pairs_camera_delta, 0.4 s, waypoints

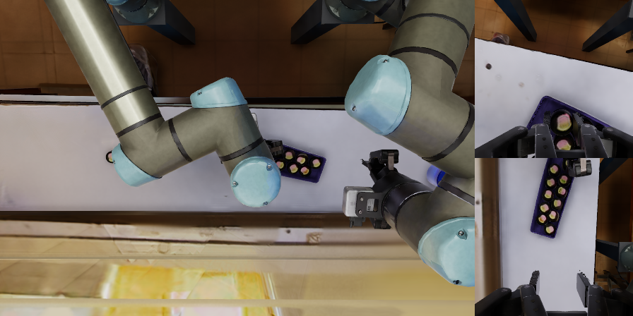R 250 36 679, 1 -21 98, 1 -98 -21, 48. L 31 -29 825, 2 -21 98, 98 -17 -6, 29. Camera 848, -1 21 -98

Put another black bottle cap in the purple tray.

R: position x=+0 y=+0 z=+0 rotation rx=+0.0 ry=-0.1 rz=+0.0 grip=-1 | L: position x=+2 y=-2 z=+0 rotation rx=+0.6 ry=+0.3 rz=+0.0 grip=+14
